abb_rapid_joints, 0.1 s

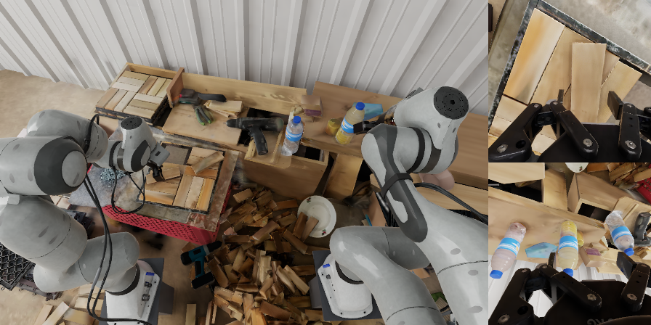R joints -5 -63 -6 -161 -2 126 -6, 348 -441 398, 47 0 -88, 1 100 0, 87. L joints 15 6 -22 -152 5 157 66, 420 320 65, 1 0 -100, 98 22 0, 64. Camera -173 -32 1104, 52 -1 -86, -4 -100 -2
T_ROB_R: MoveAbsJ [-4.9,-63.3,-5.9,-160.9,-1.9,125.7,-6.2], vmax, fine, tool0;
T_ROB_R: g_MoveTo 87.5;
T_ROB_L: MoveAbsJ [14.8,5.8,-22.2,-151.8,5.5,157.2,66.1], vmax, fine, tool0;
T_ROB_L: g_MoveTo 64.0;

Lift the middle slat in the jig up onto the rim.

T_ROB_L: MoveAbsJ [14.7,6.2,-22.2,-150.9,5.7,156.2,66.4], vmax, fine, tool0;
T_ROB_L: g_MoveTo 63.9;
